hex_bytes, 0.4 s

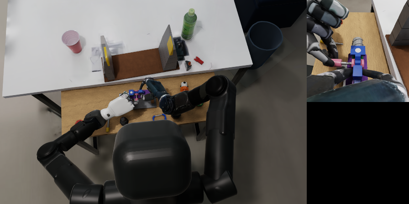R -77 1119 437, -82 56 -5, -9 -4 100, 12, tips -19 99 155, -24 137 168, -25 101 110, -42 106 103, -57 111 98. L -92 1129 392, 57 61 55, 74 -67 -3, 13, tips 7 97 163, 3 128 176, 26 102 112, 42 102 104, 58 110 101. Camera 1219, -1 95 33, 100 1 0

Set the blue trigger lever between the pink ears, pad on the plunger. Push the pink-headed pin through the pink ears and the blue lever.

7F78177F57F78117FDFFF80080080080080080080080080080080080080080080084680182D800800800FFF800800800800800800800800800800800800800800800
